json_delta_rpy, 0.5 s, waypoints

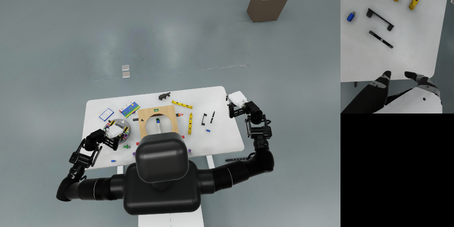R 488 -445 174, 29 23 -93, 94 15 32, 25, tips -3 143 198, -3 171 212, -19 118 166, -41 123 160, -62 131 156. L 334 259 72, -13 -23 -96, 87 -49 -1, 11, tips 13 124 200, 15 157 214, 27 115 170, 49 119 164, 70 124 158. Camera -108 -35 1151, 49 -3 -87, -8 -100 -1

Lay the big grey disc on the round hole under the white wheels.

{"right": {"position": {"x": 0.0, "y": 0.3, "z": -0.1}, "grip": 0.33, "thumb": {"thumb_x": 0.0, "thumb_y": 0.8, "thumb_z": -0.6}, "index": {"index_x": 0.0, "index_y": -0.3, "index_z": 0.0}, "middle": {"middle_x": 0.0, "middle_y": 0.0, "middle_z": -0.1}}, "left": {"position": {"x": -5.6, "y": -48.9, "z": 200.9}, "rotation": {"roll": 3.8, "pitch": -5.2, "yaw": -13.8}, "grip": 0.00, "thumb": {"thumb_x": 0.0, "thumb_y": -0.1, "thumb_z": 0.0}, "ring": {"ring_x": 0.0, "ring_y": 0.0, "ring_z": -0.1}}}
